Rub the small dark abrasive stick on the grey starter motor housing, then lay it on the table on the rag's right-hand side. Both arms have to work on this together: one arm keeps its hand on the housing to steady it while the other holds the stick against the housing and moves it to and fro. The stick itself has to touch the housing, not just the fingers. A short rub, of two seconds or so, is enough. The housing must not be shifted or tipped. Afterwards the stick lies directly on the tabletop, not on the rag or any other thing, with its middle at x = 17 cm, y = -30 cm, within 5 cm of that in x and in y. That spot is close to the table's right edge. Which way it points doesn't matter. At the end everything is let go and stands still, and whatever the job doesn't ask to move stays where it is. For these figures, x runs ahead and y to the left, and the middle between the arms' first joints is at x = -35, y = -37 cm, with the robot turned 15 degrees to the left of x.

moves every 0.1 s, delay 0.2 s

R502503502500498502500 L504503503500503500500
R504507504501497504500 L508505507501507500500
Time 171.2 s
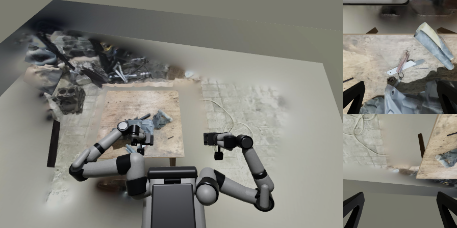C556 R555741372496583555400498496089e600736288 L451779379499600501400499499089e391716321

R509514508502495509482 L519511514502514500492
R512517511503493512482 L525515520503519500492e519529531
R515520513503492514476 L532516524504522499488e526524537
R514518513504491515487 L533511528505523499493
R513518514504491515478 L535512529505523499488
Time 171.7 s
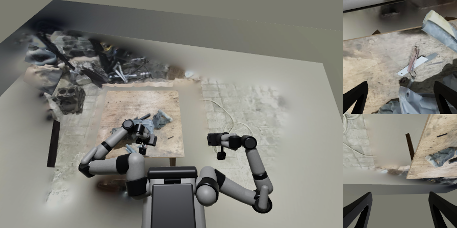C556 R557748375479581555402485485067e598741288 L457786383498600502402498521080e396727329

R512516516505491514487 L536517525504524500492
R500516521504493510480 L535517525504524499489e537513534
R490517523503494507488 L535515525504524499493e539511532
R475520526502493503481 L535514524503524499489
R469519530502495500489 L537515523504524499493
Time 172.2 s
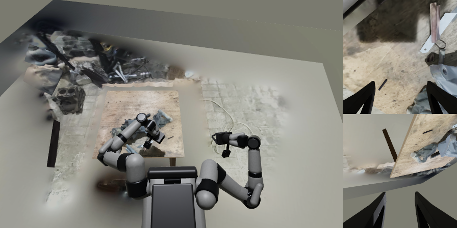C556 R560759383453571552412465470031e593756295 L472794396501600508419496558061e412735346

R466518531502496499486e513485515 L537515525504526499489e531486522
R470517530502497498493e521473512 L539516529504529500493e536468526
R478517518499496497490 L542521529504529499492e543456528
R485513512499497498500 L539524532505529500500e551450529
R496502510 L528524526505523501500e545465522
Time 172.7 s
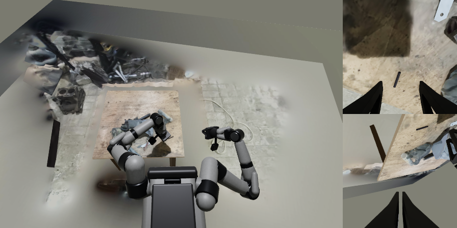C556 R544769396447570549415463461002e595755303 L484803403504599510438495578044e424732355

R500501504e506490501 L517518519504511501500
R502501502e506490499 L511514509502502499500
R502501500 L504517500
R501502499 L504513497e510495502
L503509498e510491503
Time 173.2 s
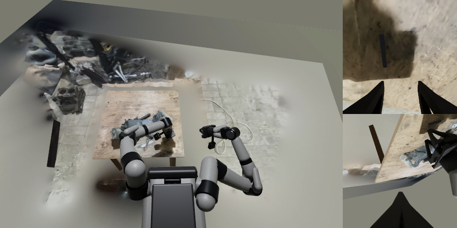C556 R542771400448570549415465460000e597751306 L492814412506599514457490590041e438722362

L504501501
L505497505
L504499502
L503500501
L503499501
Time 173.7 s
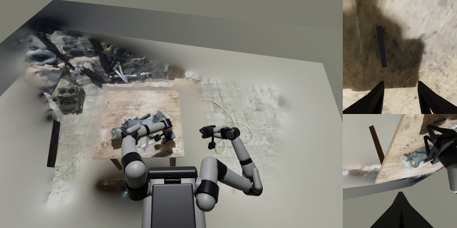C556 R542771400448570549415465460000e597751306 L492817411506599512458492590041e441721363

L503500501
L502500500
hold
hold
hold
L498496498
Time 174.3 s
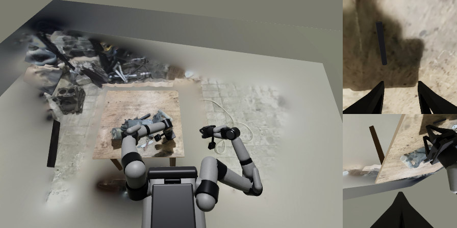C556 R542771399448570549415465460000e597751306 L493817411506599513458491590041e441720363

L496492496
L489487492498500499500
L481486489497499500500e488473496
L474492484496498500500e487472494
L474497484497499499500
L480501488498499499500
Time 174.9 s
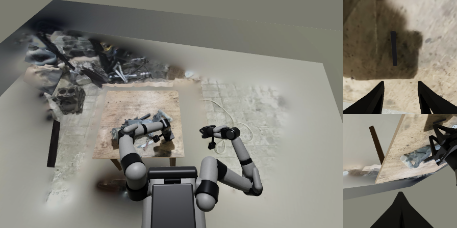C556 R542771399448570549415465460000e597751306 L490814406509599509457496590041e437716362

L483507488497499500500
L493509492
L497510495e505497501
L498510496e508496502
L499505499
